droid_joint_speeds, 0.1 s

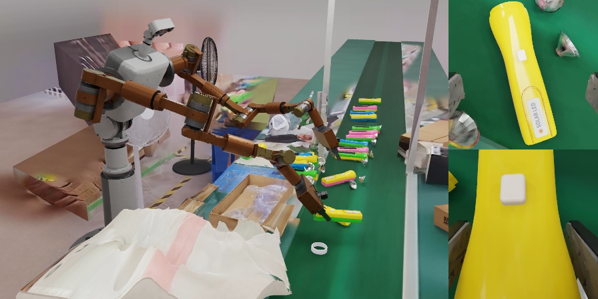R joints 15 71 -8 -39 70 31 37, 824 -190 83, 64 19 -74, 28 -96 0, 47. L joints -1 83 -68 -47 -8 80 -59, 793 334 116, 48 10 -87, 46 -87 16, 66. Camera 966 -1681 861, -32 88 -34, 94 34 0

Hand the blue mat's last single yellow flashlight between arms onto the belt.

[-0.24, 0.21, 0.04, 0.40, -0.10, -0.23, -0.01, 0.67, 0.02, 0.01, 0.00, -0.02, 0.00, 0.01, -0.01, 0.22]
